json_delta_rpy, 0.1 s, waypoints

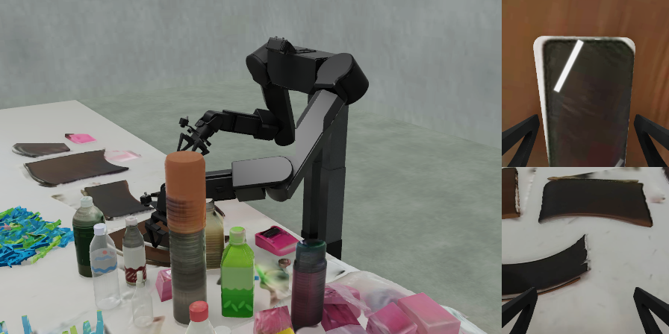R 381 -350 139, 71 0 -70, -1 -100 0, 99. L 634 29 31, 12 -22 -97, -87 -49 0, 99. Base. Camera 1203 1429 800, -50 -80 -34, -85 53 0

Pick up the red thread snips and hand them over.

{"right": {"position": {"x": 0.4, "y": 0.0, "z": -0.2}, "rotation": {"roll": 0.8, "pitch": 0.0, "yaw": 0.0}}, "left": {"position": {"x": -1.1, "y": -8.7, "z": 30.5}, "grip": 1.00}}
